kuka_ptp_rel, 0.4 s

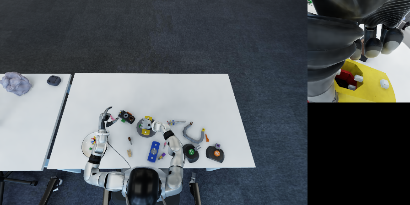R joints -66 -14 73 57 -64 -37 -13, 370 30 57, -3 -2 -100, 9 100 -2, 53, tips -37 62 134, -35 129 131, -32 75 77, -47 78 73, -57 81 60. L joints 0 54 1 -13 -20 2 14, 351 221 278, 59 -80 2, 68 52 52, 64, tips 8 60 136, 6 139 130, 14 81 76, 29 84 75, 42 84 66. Camera -6 -28 1121, 48 2 -88, 8 -100 2

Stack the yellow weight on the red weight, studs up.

R: PTP_REL {A1 0.33, A2 1.22, A3 0.73, A4 2.22, A5 -0.78, A6 0.39, A7 -1.78}
R: GRIP(8.0)
L: GRIP(67.7)
